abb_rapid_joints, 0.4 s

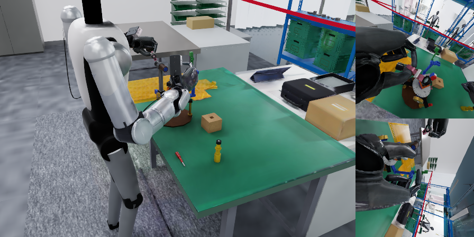R joints -14 -14 30 -94 -15 4 -18, 380 -86 325, 4 99 15, 95 -8 29, 30, tips 71 132 67, 40 133 143, 26 99 68, 2 107 72, -20 113 68. L joints -4 -2 -2 -134 -25 -50 23, 335 129 323, 24 -75 -62, -86 14 -49, 8, tips 44 -127 76, 7 -121 141, -8 -97 68, -29 -99 69, -49 -97 67. Camera -161 -1176 768, 38 77 -51, 90 -44 0
T_ROB_R: MoveAbsJ [-14.4,-13.9,29.8,-94.4,-14.6,3.6,-18.0], vmax, fine, tool0;
T_ROB_R: g_MoveTo 30.1;
T_ROB_R: Set_thumb [71.2,132.0,66.7];
T_ROB_R: Set_index [40.3,132.7,142.9];
T_ROB_R: Set_middle [25.9,99.5,68.3];
T_ROB_R: Set_ring [1.7,106.8,71.6];
T_ROB_R: Set_little [-20.5,113.1,67.7];
T_ROB_L: MoveAbsJ [-3.7,-2.0,-1.6,-134.1,-25.3,-50.5,23.3], vmax, fine, tool0;
T_ROB_L: g_MoveTo 8.5;
T_ROB_L: Set_thumb [44.2,-127.5,75.6];
T_ROB_L: Set_index [7.4,-120.9,141.2];
T_ROB_L: Set_middle [-8.4,-96.6,67.7];
T_ROB_L: Set_ring [-29.4,-99.3,69.4];
T_ROB_L: Set_little [-49.2,-97.3,67.4];

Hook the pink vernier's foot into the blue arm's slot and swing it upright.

T_ROB_R: g_MoveTo 34.2;
T_ROB_R: Set_thumb [70.5,132.4,66.0];
T_ROB_R: Set_index [40.3,132.6,142.9];
T_ROB_R: Set_middle [25.9,99.4,68.5];
T_ROB_R: Set_ring [1.6,106.9,71.4];
T_ROB_L: MoveAbsJ [-2.3,-3.9,-4.1,-131.4,-24.8,-45.0,21.3], vmax, fine, tool0;
T_ROB_L: g_MoveTo 0.0;
T_ROB_L: Set_thumb [44.3,-127.5,75.7];
T_ROB_L: Set_index [7.4,-120.7,141.1];
T_ROB_L: Set_little [-49.2,-97.4,67.3];
